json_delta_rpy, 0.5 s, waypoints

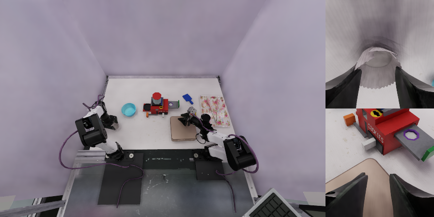R 256 -127 115, 58 80 -16, 81 -59 -1, 31. L 222 382 30, 0 6 -100, 98 -19 -1, 51. Camera -164 14 945, 51 -1 -86, 0 -100 1

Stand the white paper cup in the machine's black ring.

{"right": {"position": {"x": 0.0, "y": 0.1, "z": 0.1}, "rotation": {"roll": 0.1, "pitch": 0.1, "yaw": 0.0}, "grip": 0.35}, "left": {"position": {"x": 1.1, "y": -4.2, "z": 72.1}, "rotation": {"roll": -0.4, "pitch": 1.0, "yaw": 0.9}, "grip": 0.57}}
